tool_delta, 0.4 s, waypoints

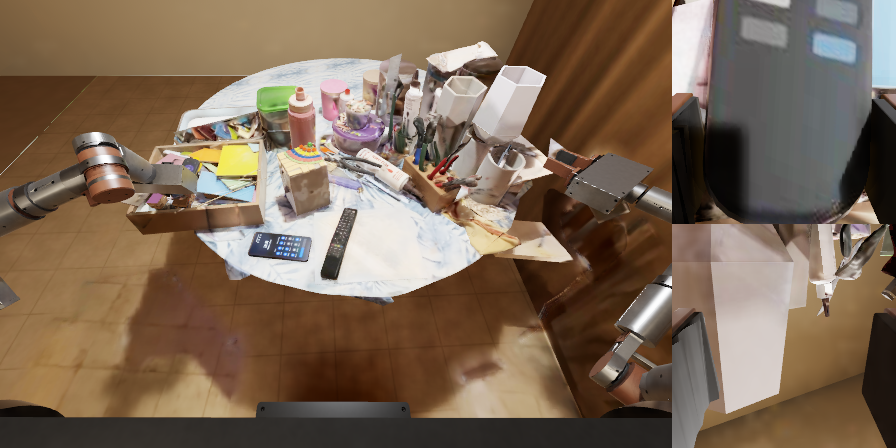R 514 440 522, -57 14 81, -82 0 -57, 43. L -400 544 517, -7 87 49, 100 6 3, 43. Base. Head 0 54. Camera 662, 1 80 61, 100 -1 0

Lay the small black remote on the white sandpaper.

R500500500500500500498 L520517442488491516488 B500500500 E500499
